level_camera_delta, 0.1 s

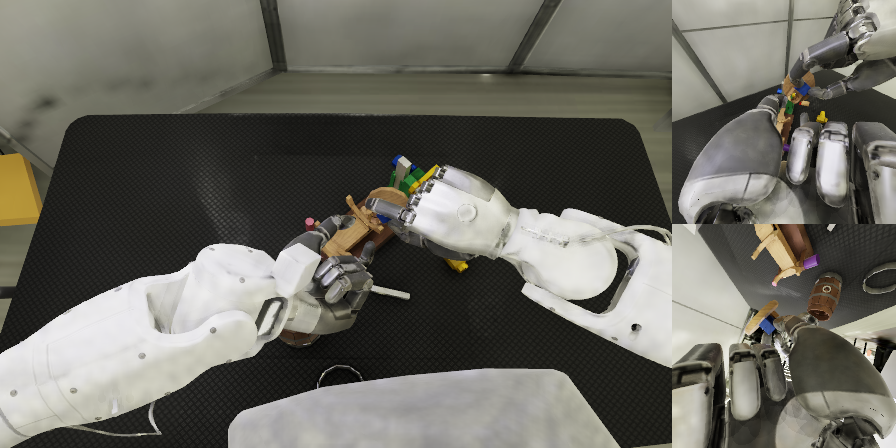R 66 554 270, -53 74 42, 60 67 -43, 13, tips -37 -86 195, -35 -104 195, -18 -77 99, 1 -78 93, 19 -85 82. L 32 564 248, 63 1 77, 55 70 -46, 36, tips -49 76 197, -47 120 198, -21 74 101, -1 77 95, 18 83 84. Camera 786, 0 91 42, 100 0 0

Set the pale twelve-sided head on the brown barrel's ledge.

R500500500500500500487t500500500 L500454500500500500503t500500500i500500500l500500500
